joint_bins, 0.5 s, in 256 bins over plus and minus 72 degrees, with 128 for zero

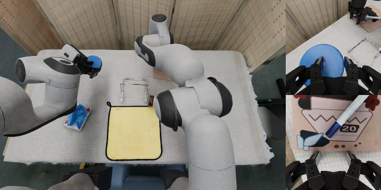R joints 12 61 0 -65 0 126 65, 746 -103 15, 0 -1 -100, -99 14 0, 57. L joints -11 -1 6 -141 -80 162 63, 556 204 220, 54 -35 -77, -62 -78 -7, 43. Camera 165 -46 863, 36 1 -93, 4 -100 0

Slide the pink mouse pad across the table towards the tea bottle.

125 126 127 124 129 130 128 170 128 128 128 128 128 128 128 9
